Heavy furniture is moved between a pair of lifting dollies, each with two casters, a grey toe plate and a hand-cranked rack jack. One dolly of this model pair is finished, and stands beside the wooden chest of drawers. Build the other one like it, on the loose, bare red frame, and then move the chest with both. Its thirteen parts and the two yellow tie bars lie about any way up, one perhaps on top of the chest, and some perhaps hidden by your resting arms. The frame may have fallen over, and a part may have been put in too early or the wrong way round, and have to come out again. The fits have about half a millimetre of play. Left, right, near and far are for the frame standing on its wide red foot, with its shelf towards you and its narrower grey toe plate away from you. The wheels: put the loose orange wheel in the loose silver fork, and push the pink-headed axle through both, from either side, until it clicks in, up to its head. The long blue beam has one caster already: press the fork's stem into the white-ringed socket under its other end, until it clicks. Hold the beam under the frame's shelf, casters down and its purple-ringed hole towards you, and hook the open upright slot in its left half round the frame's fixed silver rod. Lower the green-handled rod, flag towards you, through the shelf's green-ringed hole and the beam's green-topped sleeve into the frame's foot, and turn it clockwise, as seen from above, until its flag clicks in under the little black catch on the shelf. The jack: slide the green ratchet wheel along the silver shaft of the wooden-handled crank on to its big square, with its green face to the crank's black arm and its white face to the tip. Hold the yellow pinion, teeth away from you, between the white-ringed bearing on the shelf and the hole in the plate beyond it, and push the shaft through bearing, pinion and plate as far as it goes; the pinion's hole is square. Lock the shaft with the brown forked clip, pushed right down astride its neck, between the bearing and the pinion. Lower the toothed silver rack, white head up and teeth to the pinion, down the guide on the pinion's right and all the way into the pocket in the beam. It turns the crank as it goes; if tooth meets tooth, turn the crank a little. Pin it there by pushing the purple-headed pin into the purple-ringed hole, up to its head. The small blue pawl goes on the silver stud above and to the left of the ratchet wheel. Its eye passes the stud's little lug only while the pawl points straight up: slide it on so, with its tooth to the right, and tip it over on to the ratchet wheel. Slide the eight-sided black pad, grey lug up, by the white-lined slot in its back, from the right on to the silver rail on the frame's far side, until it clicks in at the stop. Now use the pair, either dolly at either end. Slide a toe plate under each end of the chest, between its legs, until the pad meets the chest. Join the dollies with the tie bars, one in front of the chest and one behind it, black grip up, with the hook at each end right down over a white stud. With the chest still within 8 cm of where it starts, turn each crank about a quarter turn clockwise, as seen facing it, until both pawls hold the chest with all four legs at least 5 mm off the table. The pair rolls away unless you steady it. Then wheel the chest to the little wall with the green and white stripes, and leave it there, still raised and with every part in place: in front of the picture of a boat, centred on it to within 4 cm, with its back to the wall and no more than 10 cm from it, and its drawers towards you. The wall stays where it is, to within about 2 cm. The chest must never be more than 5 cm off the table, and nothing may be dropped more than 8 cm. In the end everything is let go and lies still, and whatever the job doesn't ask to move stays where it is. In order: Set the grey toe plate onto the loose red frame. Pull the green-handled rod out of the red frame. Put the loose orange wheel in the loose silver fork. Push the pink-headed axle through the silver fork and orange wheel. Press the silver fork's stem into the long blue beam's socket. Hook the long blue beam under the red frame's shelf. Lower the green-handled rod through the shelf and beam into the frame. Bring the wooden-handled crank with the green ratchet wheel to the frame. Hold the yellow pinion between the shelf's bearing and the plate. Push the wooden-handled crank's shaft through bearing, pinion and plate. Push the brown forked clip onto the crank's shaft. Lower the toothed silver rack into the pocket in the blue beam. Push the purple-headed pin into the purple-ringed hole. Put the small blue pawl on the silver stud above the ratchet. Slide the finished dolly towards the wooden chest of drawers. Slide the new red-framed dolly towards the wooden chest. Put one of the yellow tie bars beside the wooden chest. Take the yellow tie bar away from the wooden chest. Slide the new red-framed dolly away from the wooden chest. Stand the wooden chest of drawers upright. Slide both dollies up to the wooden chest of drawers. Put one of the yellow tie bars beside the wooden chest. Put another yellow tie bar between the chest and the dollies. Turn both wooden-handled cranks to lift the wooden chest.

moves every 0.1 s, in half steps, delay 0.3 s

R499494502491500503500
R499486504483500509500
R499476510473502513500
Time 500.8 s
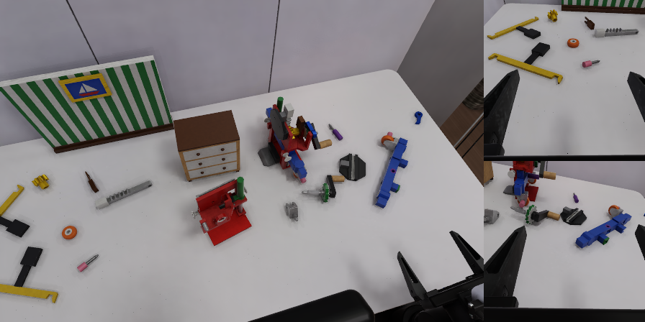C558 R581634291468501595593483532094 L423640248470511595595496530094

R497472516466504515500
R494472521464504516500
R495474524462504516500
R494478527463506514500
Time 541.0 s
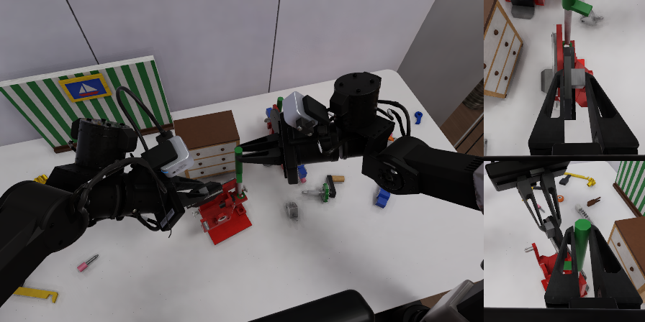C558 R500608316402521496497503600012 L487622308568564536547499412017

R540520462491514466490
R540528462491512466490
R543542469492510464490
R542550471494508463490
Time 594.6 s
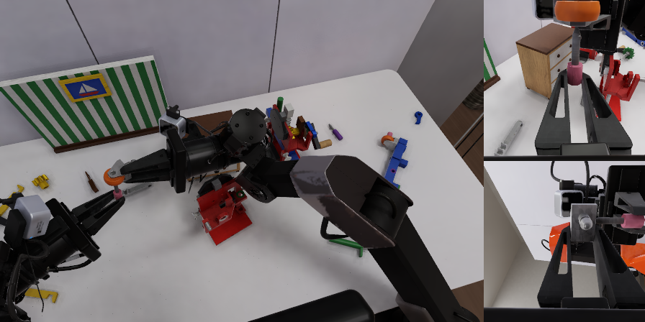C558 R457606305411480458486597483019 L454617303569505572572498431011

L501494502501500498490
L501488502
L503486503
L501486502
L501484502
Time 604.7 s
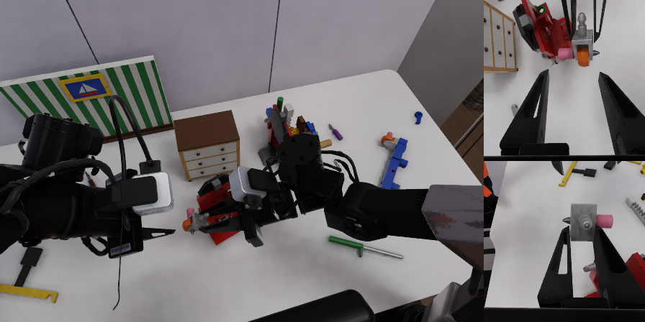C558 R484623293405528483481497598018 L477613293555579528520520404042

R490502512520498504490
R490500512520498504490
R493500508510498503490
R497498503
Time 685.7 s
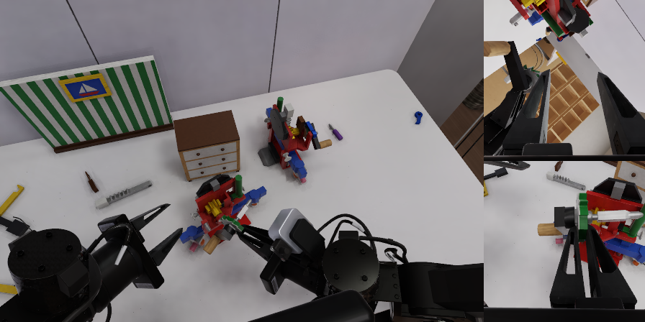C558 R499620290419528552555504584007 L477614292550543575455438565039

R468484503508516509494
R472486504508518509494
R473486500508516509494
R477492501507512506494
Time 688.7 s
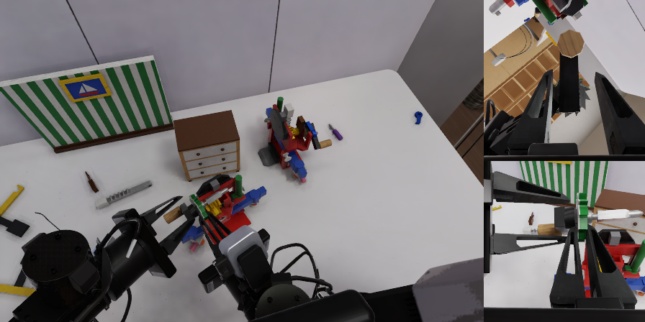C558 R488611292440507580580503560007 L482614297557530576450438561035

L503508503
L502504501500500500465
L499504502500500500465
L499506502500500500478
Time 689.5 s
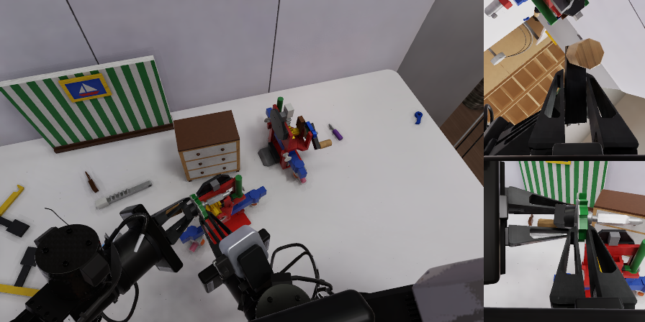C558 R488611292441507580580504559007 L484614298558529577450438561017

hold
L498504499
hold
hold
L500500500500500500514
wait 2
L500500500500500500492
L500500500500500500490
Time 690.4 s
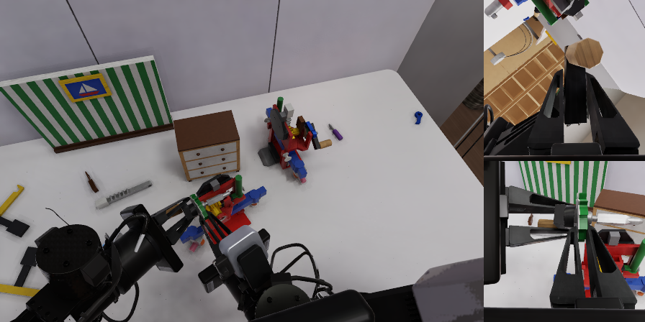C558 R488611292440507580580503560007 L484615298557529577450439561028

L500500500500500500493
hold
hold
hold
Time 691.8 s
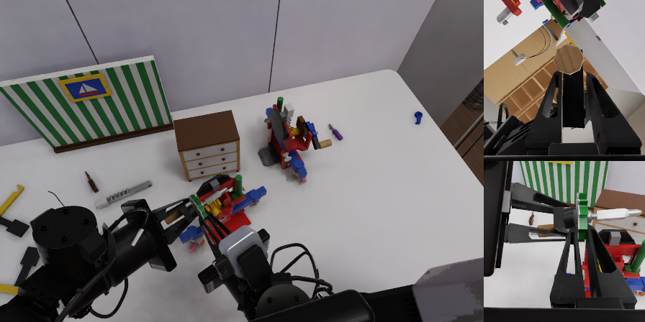C558 R488611292440507580580503560007 L484616298562537569461438568020

L501498498501496496500
L501498498502492494500
L501498498505490491500
L501500496503490490500
L499500496503490490500
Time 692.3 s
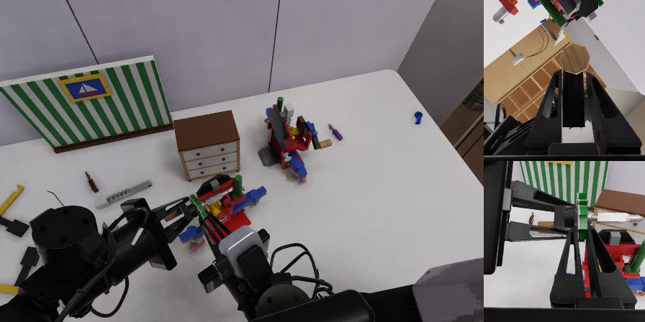C558 R488611292440507580580503560007 L484615299561535571459438566020

L499498496505490491500
L501498496504494495500
L501500496
hold
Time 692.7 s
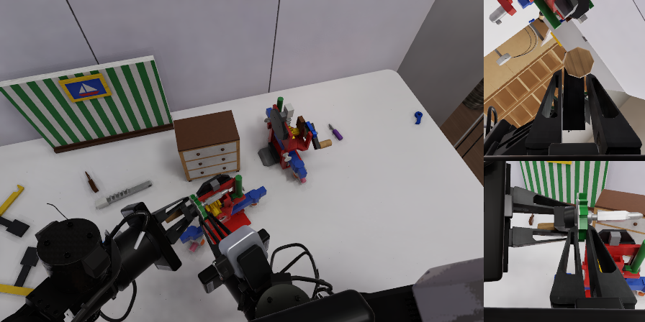C558 R488611292440507580580503560007 L484615299558530576450439562020

hold
hold
hold
hold
hold
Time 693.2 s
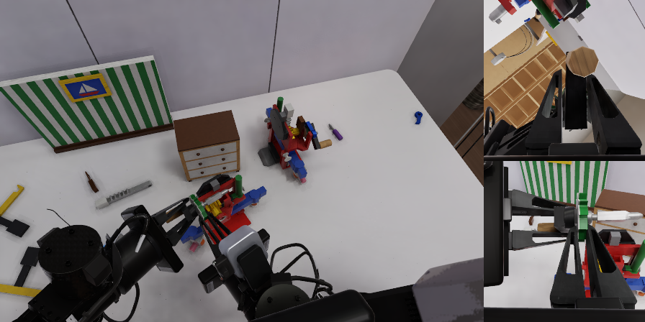C558 R488611292440507580580503560007 L484616299557529577450439561020

hold
L500500500500500500480
L500500500500500500480
L500500500500500500485
L500500500500500500485
L500500500500500500485
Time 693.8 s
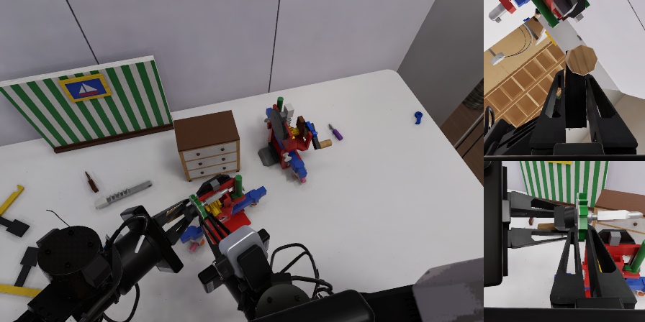C558 R488611292440507580580503560007 L484615298557529577449439561016

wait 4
R501500502501502496494
R501500502502504494494
R501498502503506490494 L497500497
R502498501506506487494 L493502496
R505496504505506489494 L489502495
R508496509502506492494 L490502493
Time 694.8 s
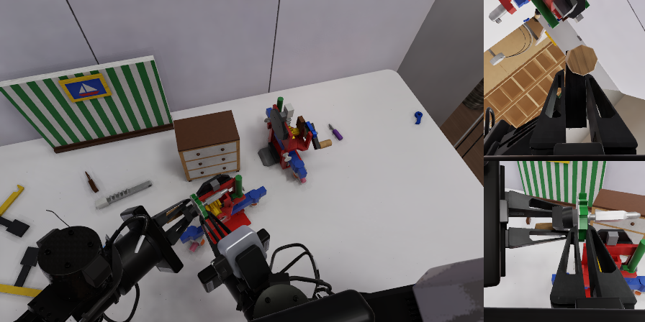C558 R489611293442508581581500558007 L484616298557529577449439561016

R508494509502506494494 L492500493
R510496509 L490500493
R512498510 L487500494
R512500508 L489500495
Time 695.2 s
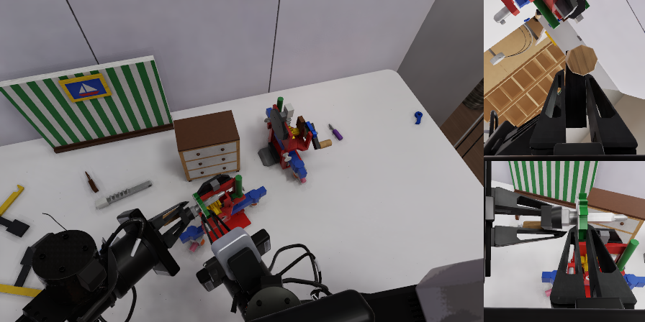C558 R489611293446510583583493555007 L482616297557529577449439561016

R514500510 L491500495
R514498510 L490500493
R513498512 L489500495
R514498510 L489500495
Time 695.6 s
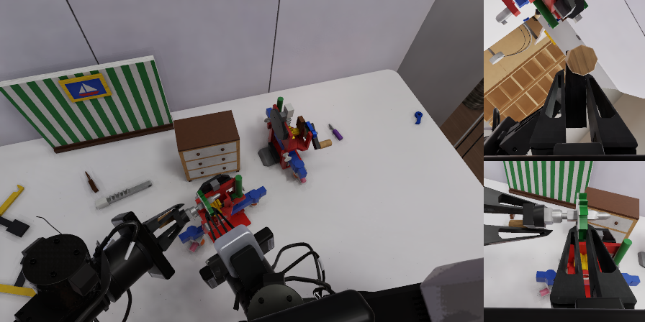C558 R491611294446510584584492554007 L481616296557528577449439561016

R514498510 L490500493
R512498510 L490500493
R513498512 L489500495
R515498513 L489502495
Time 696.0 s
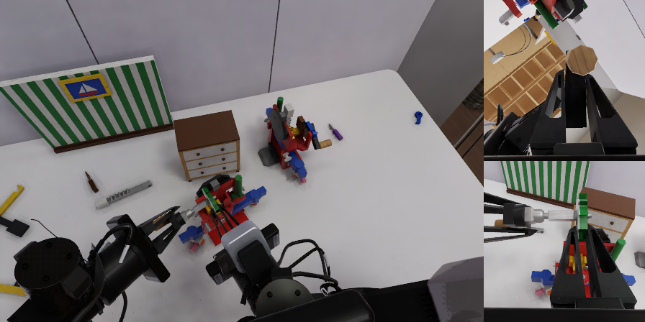C558 R493611295446510584584492554007 L479616295557529577449439561016

R514500510 L489502495
R508498507 L493500496
R503500503
R503500503
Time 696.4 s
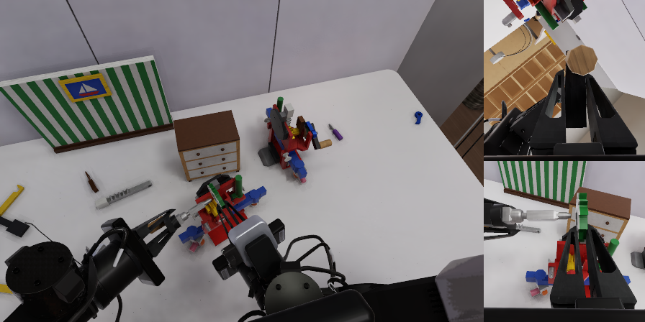C558 R495611297447510584584492554007 L477616294557529577449439561016

R503500503
hold
hold
hold
hold
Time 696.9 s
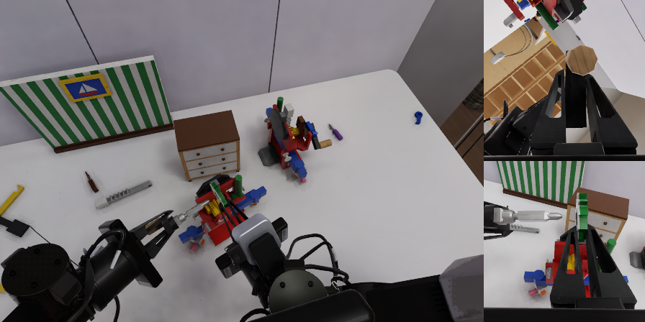C558 R496610297447510584584492554007 L477616294557529577449439561016

R516500511 L504492514514500496490
R531498522 L509484528528500491490
R539494522492502514494 L514482529533500489490
R538492513483504530494 L519492527531502488490
R529492507479504536494 L520490525533502489490
R524494503480506534494 L520492525533502489490
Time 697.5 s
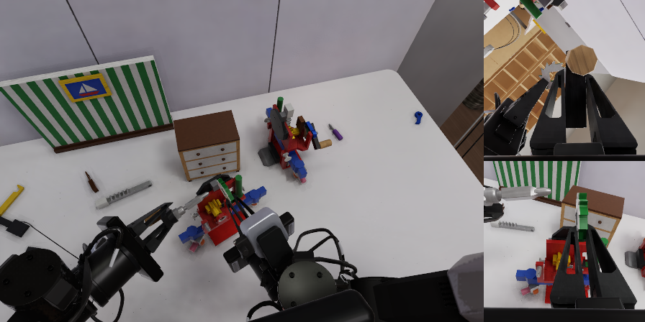C558 R500611300446511584584495554007 L478611297558512580445433550016

R519492499480506534494 L516504517516502494490
R516492496482504534494 L510516509
R514492496482504534494 L504512501
R516492496481504536494 L502502499
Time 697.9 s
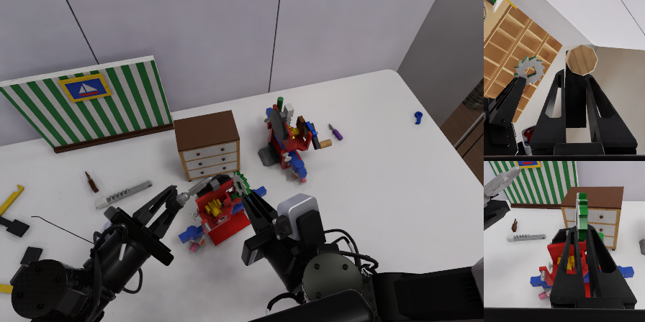C558 R504610301447510584583524550007 L481608302559491580440428536016

R514490496481504536494
R514490496482502534494
R510488495482502534494
R509486497481502536494
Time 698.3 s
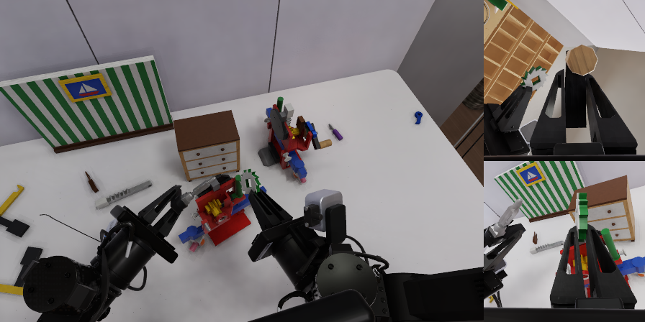C558 R507608301447508585575551542007 L481609302559492580441428537016

R507486496481502536494
R507486496482502534494
R506486493482502534494
R506486493481502536494
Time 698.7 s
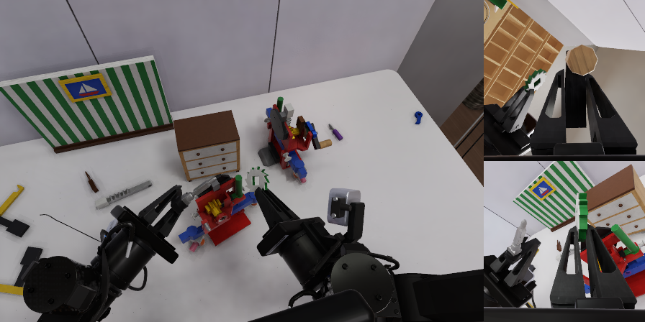C558 R509606301447507585561573532007 L481609302559492580441428537016

R504484495481500536494
R503482497481500536494
R501482496483500537494
R499482496483500537494
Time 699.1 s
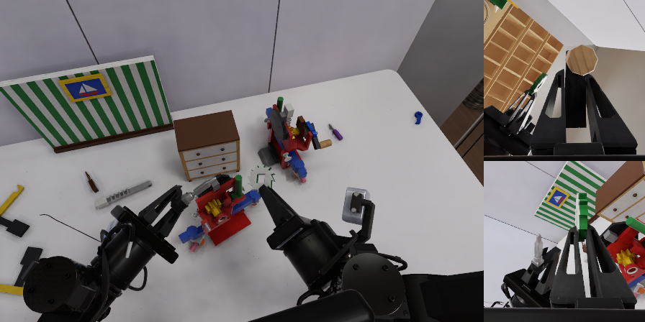C558 R510604301447505585541589520007 L481609302559492580441428537016

R499486496481500536494
R497486495481500536494
R495486494481500536494
R493486496481500536494
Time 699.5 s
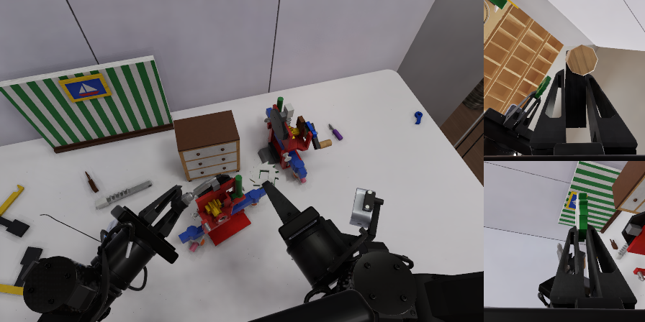C558 R511602301447503585517598507007 L481609302559492580441428537016

R490488497481500536494
R490488497481500536494
R490488497481498536494
R488490497482498534494
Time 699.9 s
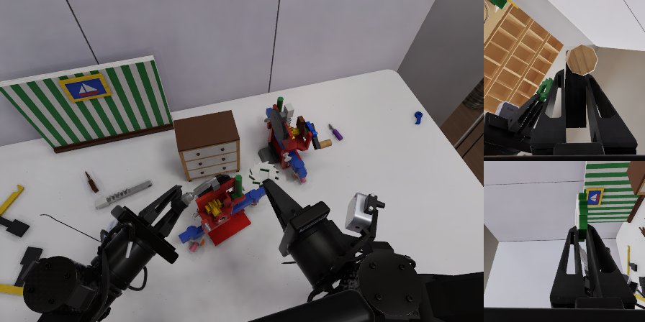C558 R510599300447500585491599494007 L481609302559492580441428537016

R488490499482500534494
R485492500482500534494
R483494501482500534494
R483496501482498534494
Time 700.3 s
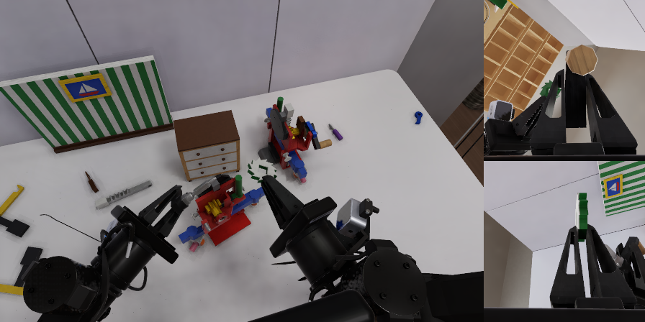C558 R509597300447498585466592481007 L481609302559492580441428537016

R481496501481498536494
R480498503479500536494
R478500504480500534494
R478502504482500532494
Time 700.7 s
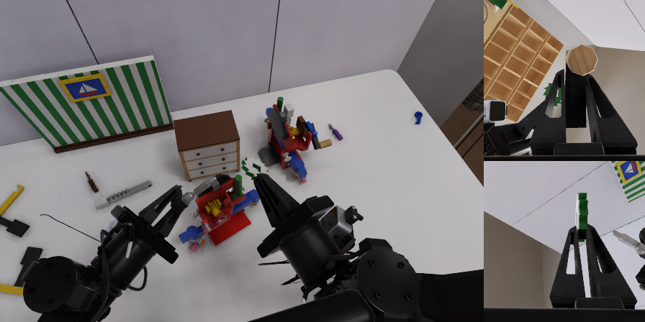C558 R507596300447496585444577469007 L481609302559492580441428537016

R475504505482500534494
R475508505480498534494
R475510501487500523494
R478508498495500511494
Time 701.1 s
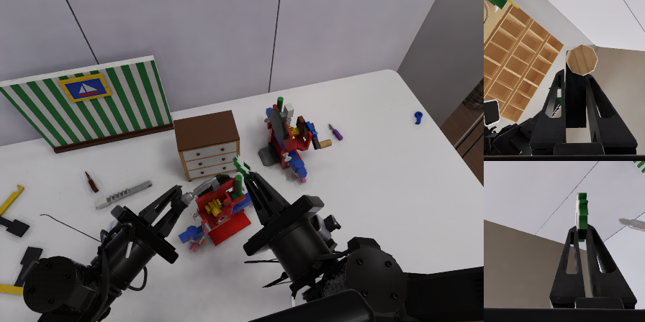C558 R503595301447495585428556459007 L481609302559492580441428537016

R479510494496500507494
R481510492494500505494
R482508490496500505494
R482506490496498507494
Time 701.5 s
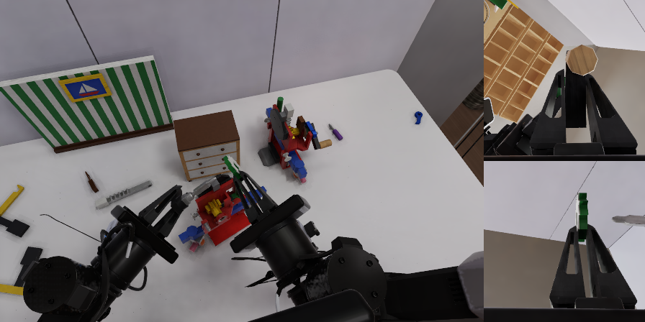C558 R500597302448494585422544456007 L481609302559492580441428537016

R483508493496498505494
R489504495
R493500494
R495498494
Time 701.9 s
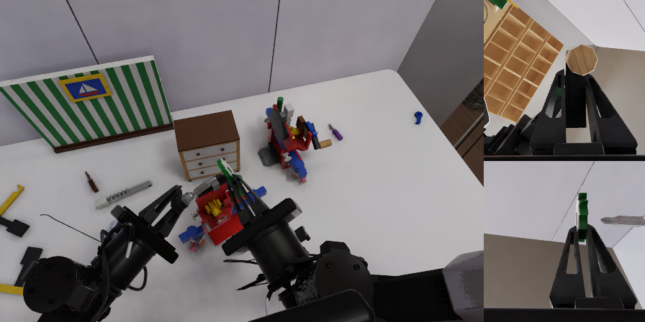C558 R498598301448495585421540454007 L481609302559492580441428537016

R495498494
hold
hold
hold
